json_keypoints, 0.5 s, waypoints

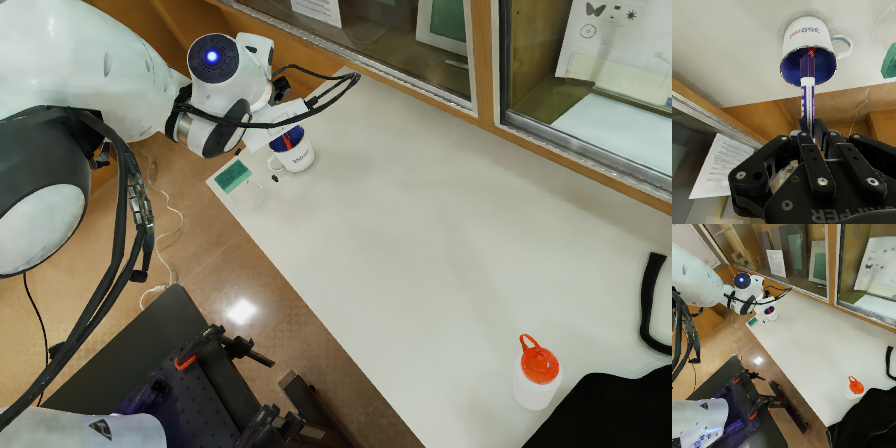R 617 353 209, 29 61 -74, -93 37 -6, 14. Camera 386 -393 700, 17 60 -78, 70 -63 -33
{"arm": {"points": [582.7, 279.9, 297.7, 633.3, 346.8, 210.2, 601.5, 359.5, 208.2]}}

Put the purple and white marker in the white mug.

{"arm": {"points": [593.8, 301.9, 288.0, 643.9, 371.1, 203.1, 626.2, 380.5, 202.7]}}
